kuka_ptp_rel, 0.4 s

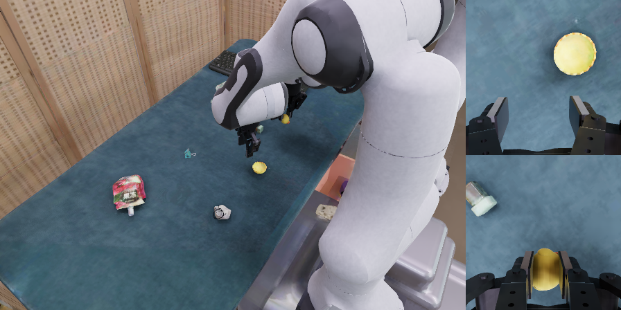R joints 6 -2 4 -158 2 156 3, 384 -183 96, 0 1 -100, -64 -77 -1, 19. L joints -15 10 -13 -143 7 153 43, 416 16 94, 2 0 -100, -84 53 -2, 48. Camera 36 654 864, 38 -56 -74, -83 -56 0

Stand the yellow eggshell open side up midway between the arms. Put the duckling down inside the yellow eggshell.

R: PTP_REL {A1 2.68, A2 -1.12, A3 3.12, A4 1.28, A5 0.80, A6 -2.34, A7 5.12}
R: GRIP(0.4)
L: PTP_REL {A1 2.47, A2 3.81, A3 1.05, A4 6.43, A5 0.54, A6 -2.59, A7 5.79}
L: GRIP(48.0)
